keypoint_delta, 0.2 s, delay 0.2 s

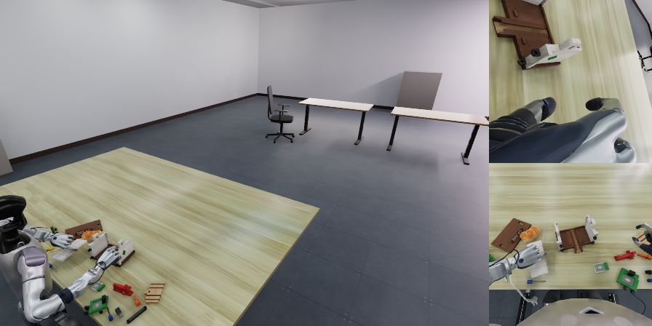R -625 916 984, -6 53 85, 48 -73 49, 29, tips -4 74 135, -2 117 133, -11 81 86, -26 81 86, -39 85 77. L -983 1038 1169, 12 89 44, 97 0 -26, 68, tips -5 56 137, -5 143 133, 12 82 88, 27 82 88, 40 86 79. Camera 1109, 0 41 91, 100 0 0

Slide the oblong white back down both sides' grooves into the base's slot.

R500519534460477505451481502 L507423525468508479552513462
